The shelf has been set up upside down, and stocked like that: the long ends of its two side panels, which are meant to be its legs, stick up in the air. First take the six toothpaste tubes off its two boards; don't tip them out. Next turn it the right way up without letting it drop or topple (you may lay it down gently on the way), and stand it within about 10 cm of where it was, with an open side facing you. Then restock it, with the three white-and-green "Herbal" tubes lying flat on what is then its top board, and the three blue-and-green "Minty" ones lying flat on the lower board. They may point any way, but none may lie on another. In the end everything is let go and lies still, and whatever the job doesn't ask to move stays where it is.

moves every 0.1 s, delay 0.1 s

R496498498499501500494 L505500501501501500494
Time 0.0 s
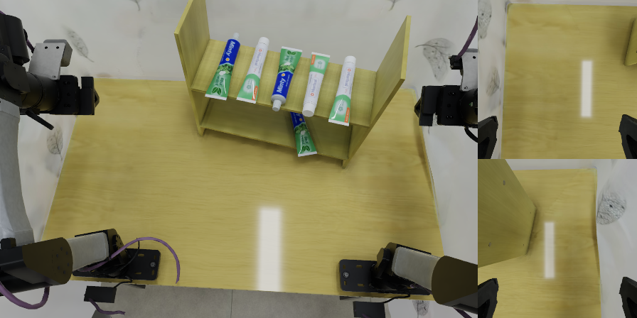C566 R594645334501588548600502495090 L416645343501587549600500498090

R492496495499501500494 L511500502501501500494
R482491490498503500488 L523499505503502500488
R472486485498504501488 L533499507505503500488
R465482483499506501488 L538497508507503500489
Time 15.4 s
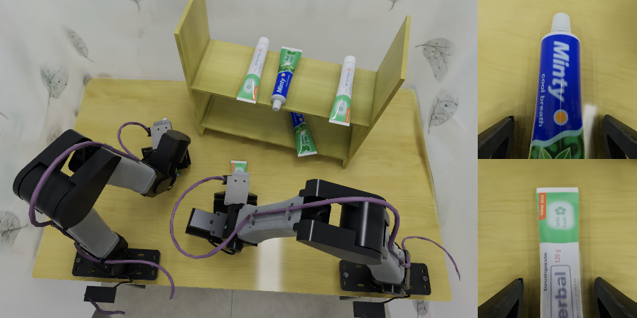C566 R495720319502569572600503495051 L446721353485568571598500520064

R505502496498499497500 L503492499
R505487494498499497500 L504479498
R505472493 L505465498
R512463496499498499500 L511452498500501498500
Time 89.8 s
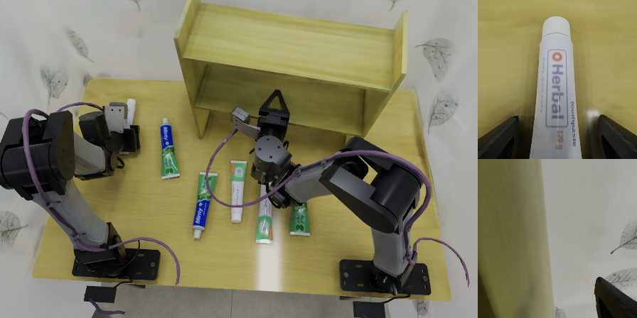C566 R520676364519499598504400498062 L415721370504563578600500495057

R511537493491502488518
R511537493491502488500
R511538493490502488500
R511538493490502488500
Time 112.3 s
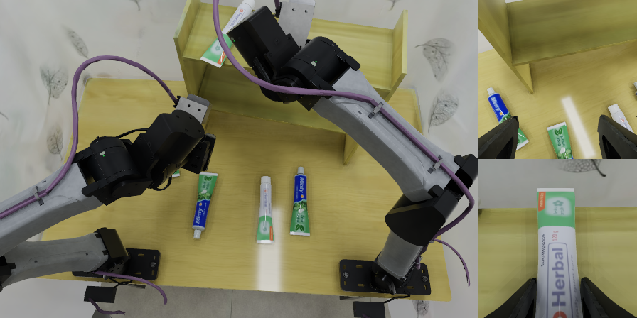C566 R523632363518554582598499479032 L477657330529566570591503460058

R495509503499498502500 L492518482507487493500
R495506501499498502521 L492519482507487494500
R496507500498498502521 L491520481507486494500
R497508500498499501513 L491520481507486494500
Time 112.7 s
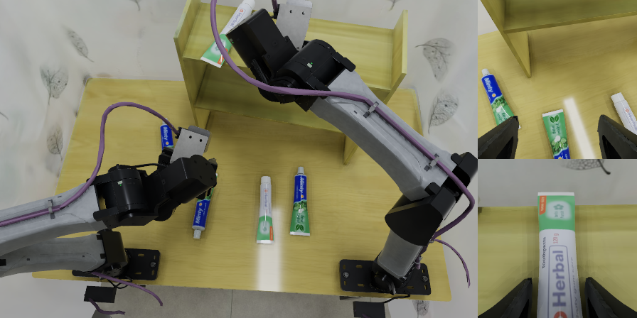C566 R522634365518554583598500479038 L477668321524564573594503466058

R498509499497499501500 L490522482507486494500
R498506494497499500500 L489525482506486495500
R497503489497498500500 L488526482506486496500
R495496479496498500500 L488525482506487497500
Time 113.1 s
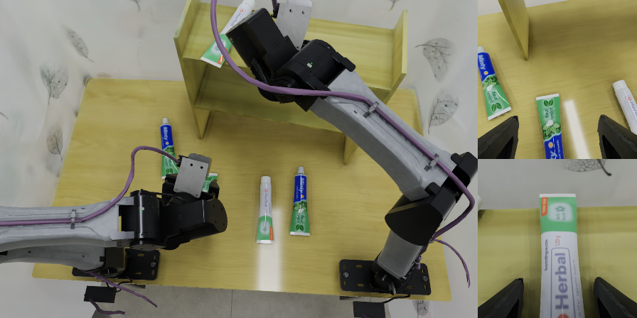C566 R522634365517553583598501479051 L477680312520561577597502474058

R494489468496499500500 L487526481507487497500
R492487458497499500500 L487526481507487497500
R494495454496500499500 L487526481507487496500
R497509452494501497518 L487523484507488496500
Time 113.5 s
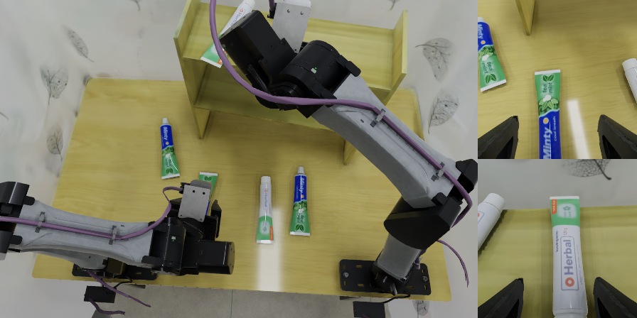C566 R518628357514552584598504481051 L476692304512560579598502483058

R500511451495502497518 L487522485507489496500
R503513451496503498509 L489523492507491496500
R506515452497503498500 L491525497507493497500
R511523455497503498500 L493518503506495497500
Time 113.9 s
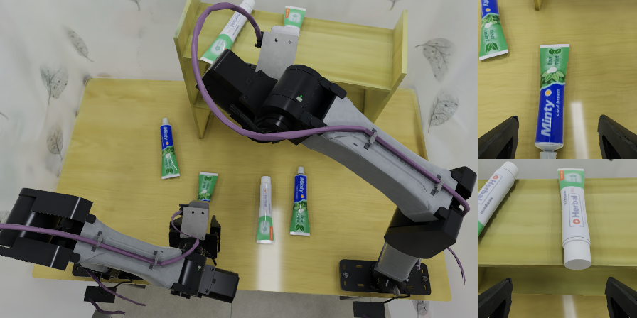C566 R513629343513554583598503483068 L473704299505558581600502492058

R514531459497502497500 L498510504505498497500
R516537465497502497500 L501499504504500497500
R517539471498501498500 L501495504505501498500
R516541475 L499492504505501500500
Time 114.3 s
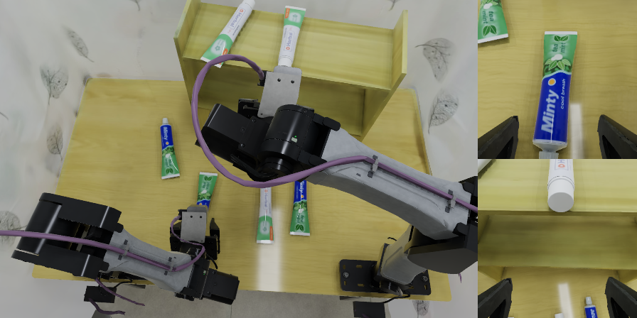C566 R516637330514555582599500483068 L473710298504558581600499496058

R514541478500500501500 L497492504505501502500
R512541479500499501500 L496491504505501503500
R512541479 L495491504505501503500
R511541479500499501500 L495491504506501503500
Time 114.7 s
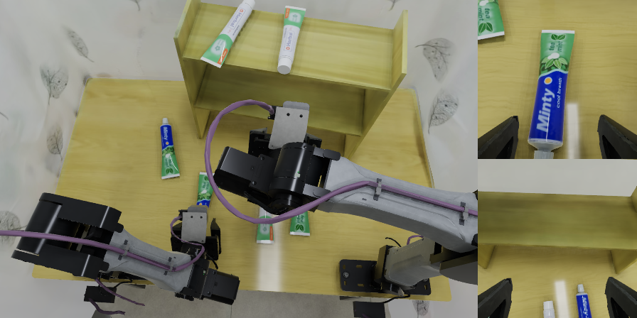C566 R520648324513555582599499485068 L474710298505558581600497496058

R512542479499499501500 L495491504506501503500
R513543479499499501500 L495491504505501503500
R514543479499499501500 L495491505505501503500
R514543479500499500500 L495491504505502504500
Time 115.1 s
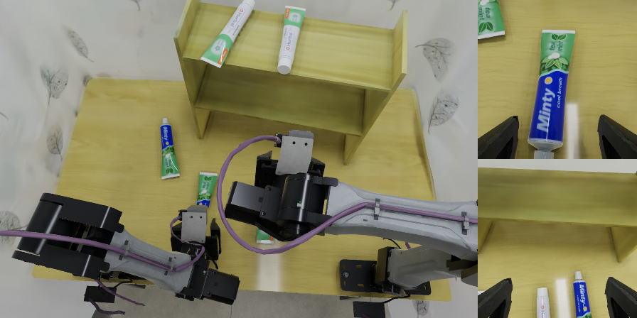C566 R523662317510555583599500488068 L474710298505558581600496496058

R515543479500499500500 L495491504505502504500
R516543479500499500500 L495490504505502504500
R517543479499499500500 L495490504505502503500
R518542479 L495490504506502503500
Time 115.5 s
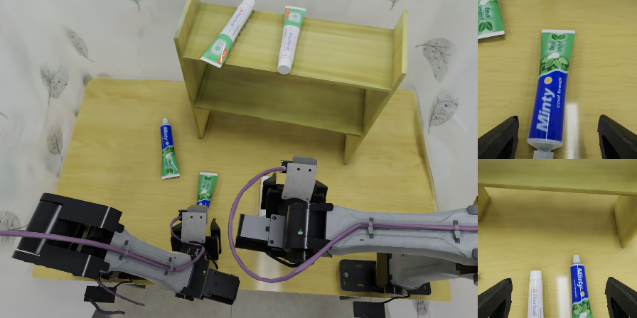C566 R526675311507555583600501491068 L474710298505558581600496496058

R518542479499499499500 L495490504505502504500
R519543479 L496490504505501503500
R520545479500500498500 L496490505505501503500
R520545480499500498500 L496490504505502503500
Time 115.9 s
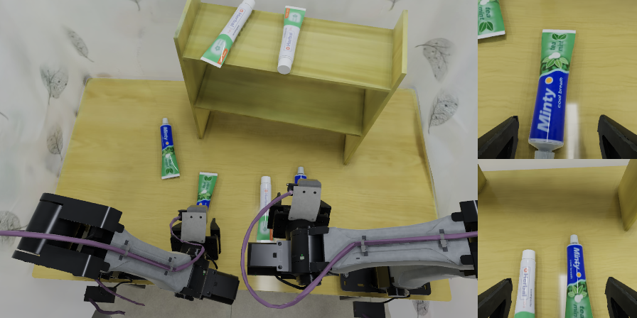C566 R529686304503555583600503494068 L473710298505558581600496496058

R520543482499500497500 L496490504505502503500
R519534487499501497500 L496490504505502503500
R517530490499502497500 L496490504506502504500
R517528492499502496500 L495490504506502504500
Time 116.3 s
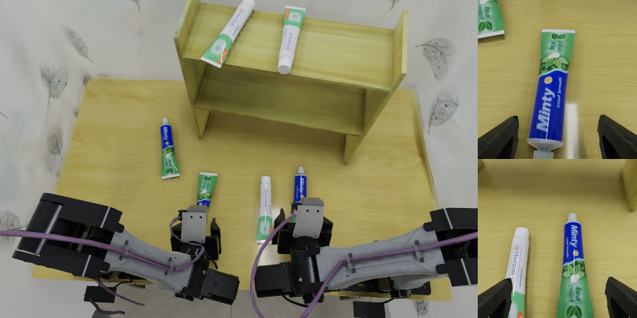C566 R530696299500555584600504497068 L474710298505558581600496496058

R518527493499502494500 L495491504505501504500
R518524494499501494500 L495491504504501504500
R518521495498501494500 L495492504504501504500
R518518496498501493500 L496492503504501503500
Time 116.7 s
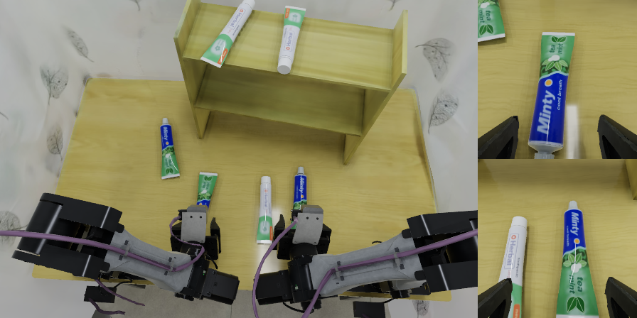C566 R531702297499554584600507497068 L473710299505557582600496496058

R518518496498501492500 L496492503504501503500
R518518496498501492500 L496492503504501503500
R520519497498501491500 L496492503504501503500
R520518497498502491500 L496492503504501503500
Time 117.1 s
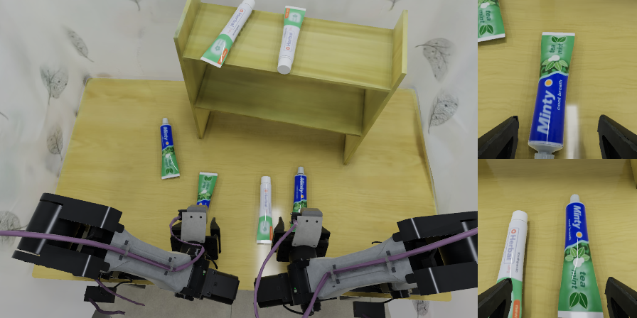C566 R530704296498554584600508497068 L473710299505557582600496496058

R520515498498502491500 L496492503504501503500
R520513498498501491500 L496493503503501503500
R520510498498501491500 L498495502
R520510498498501491500 L499496501
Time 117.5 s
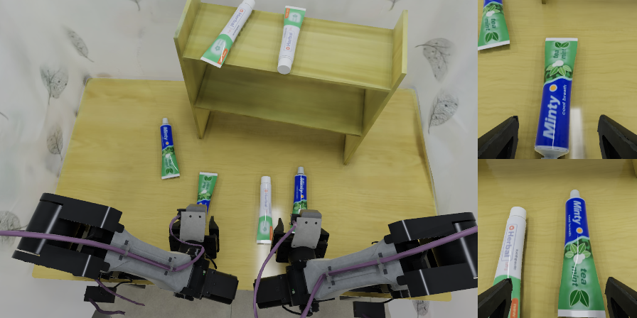C566 R530706296499554584600508496068 L472709299504555584600499495058

R520509498498501491500 L500497500
R521509498498501491500 L501497500
R521509499498501490500 L501498500
R521509499498501490500 L501498500
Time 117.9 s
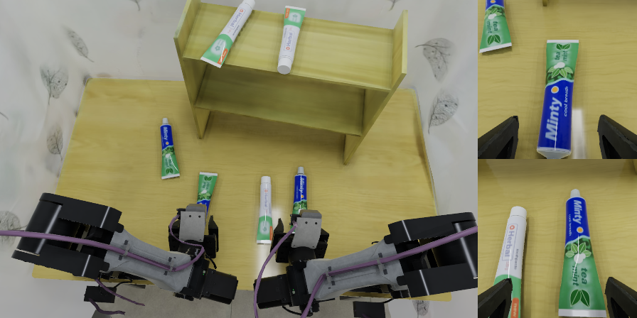C566 R530706296498554584600509496068 L472709300504554584600500495058

R521509499498501490500 L501498499
R521509499498501490500 L501498499
R521509499498501490500 L501498499
R519508499499501491500 L501498499
R514505499499501493500 L501498499
R508502499500500496500 L502498499
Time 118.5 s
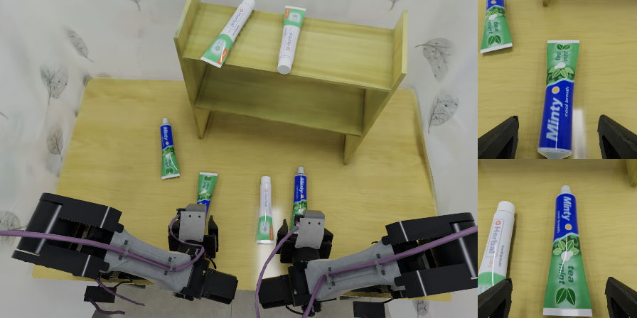C566 R533708296502555583600504496068 L472708300504554584600501495058

R505501500 L502498499
R505500500 L502498499
R504500500 L502498499
R504500500 L502498499
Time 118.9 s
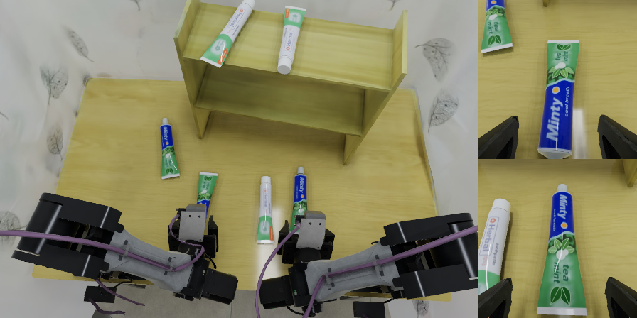C566 R534709296502555583600502496068 L472708300504554584600501495058

R503500500 L502498499
R504500500 L502498499
R504500500 L502499499
R503500500
R504500500
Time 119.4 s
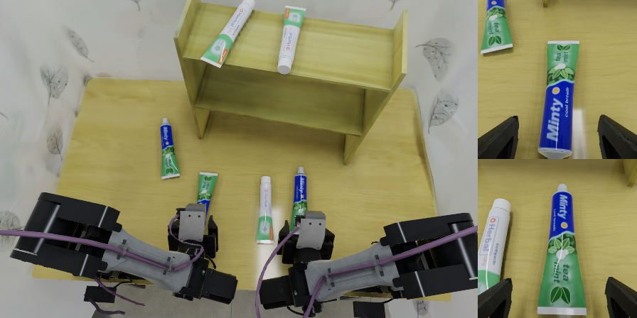C566 R534709296502555583600502496068 L472708300504554584600500495058

R504500500
R504500500
R504501503 L502502500
R504503505 L501504501500502499500
R504506512500501498500 L501510504500504499500
R502508518 L499516507500505500500
R500512525 L499524510500506500500
R496513528501499501500 L502528512500505499500
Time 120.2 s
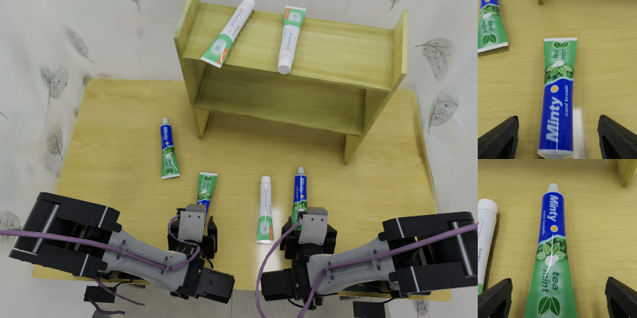C566 R537711298505556583600500494068 L472710300507554584600500492058

R491515527502498503500 L504529512500504499500
R487517525502497504500 L507528511500503499500
R486518520503497504500 L508524508500502498500
R487517516503497503500 L507521506500502497500
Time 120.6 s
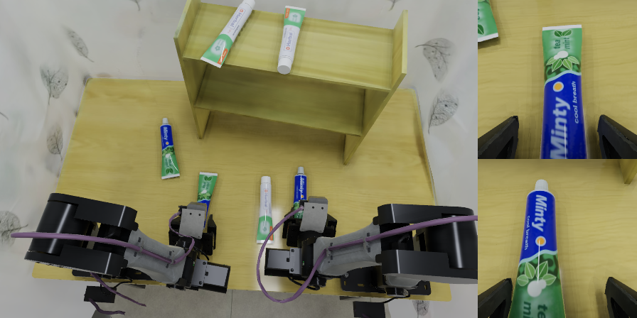C566 R540718306509558581600497491068 L471719304509555583599502488058

R488513512503497504500 L505516504
R489510510504498504500 L502513503
R491508506502498504500 L500509502500500499494
R493508503 L498509501498499499494
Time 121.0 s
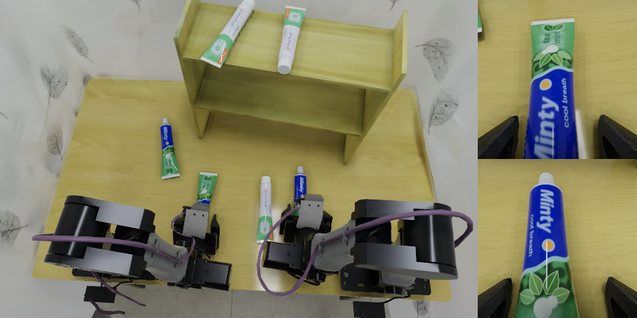C566 R538722310507554584600500492068 L473721305512552584599500486057

R496508501498498501494 L497510500497499499488
R497507500497499500494 L497510500497499500488
R499507499496499500488 L496510500497499500488
R500508499496499499488 L496510500496499500488
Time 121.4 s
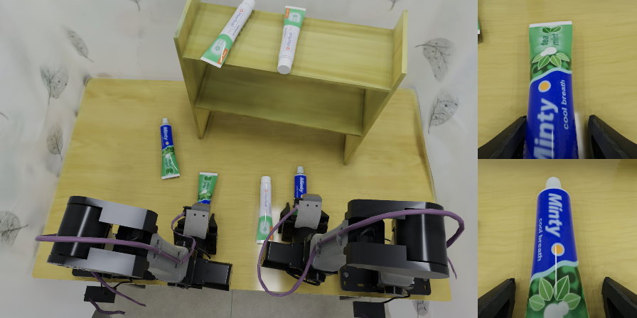C566 R537722311505552585600501493063 L473721305512551585599500486043

R500507499496499499488 L496502499496499500488
R500507498496500499488 L496494499496499500488
R500501498496500499488 L496484498496499500488
R500494498496500499488 L496475499498499500494
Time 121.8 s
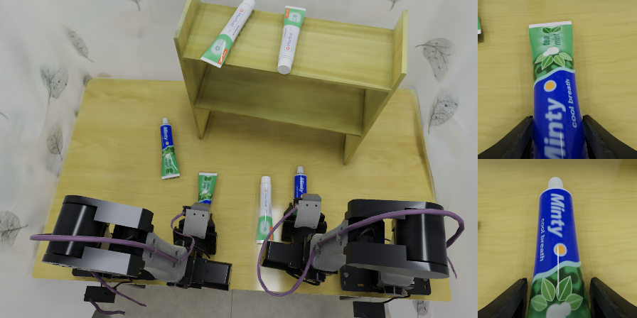C566 R536722311505552585600501494044 L473720305513553584599499486034

R499485497496500499488 L497466501498499501494
R498476497497500500488 L497460502498499502494
R496462500500501501494 L499463507496501504504
R496453501502501502494 L500470512495502506500
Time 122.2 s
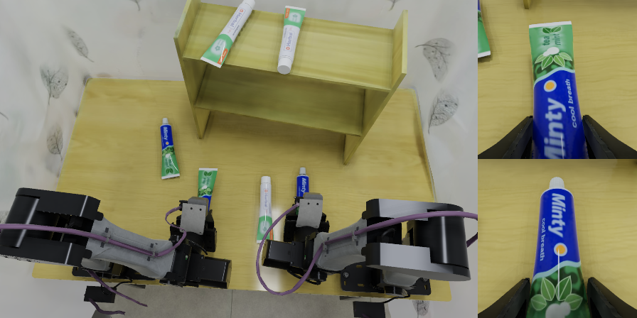C566 R537719309506557582600499494041 L475708304515554583599494486034

R499445502502503501494 L502474519494504508500
R503441503502504500504 L507474521493507507500
R508436505502506498500 L511466524493511505500
R512434507502507497500 L514461526493514504500
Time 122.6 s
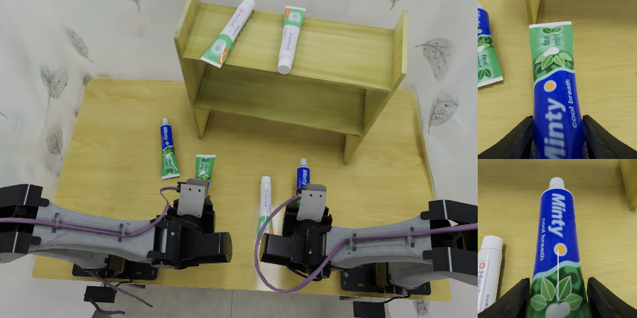C566 R535706309505557582600502492041 L474700310512559580599497487034

R515432508502508497500 L510456527496517503500
R517431508502508497500 L507454527499520503500
R516438507502507497500 L500454524503522501500
R515446506502507497500 L497452523506524499500
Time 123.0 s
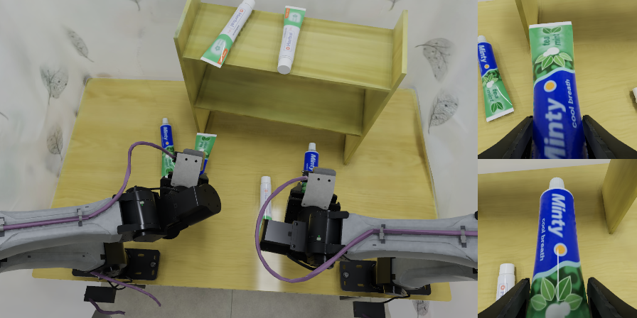C566 R537684311510557581599502486041 L472685320518563576597499477034

R513462505502505497500 L501460517507522498500
R511474504502504499500 L507467511507519497500
R508482504503503500500 L513475507506516496500
R504484504503502502500 L514476507506513494500
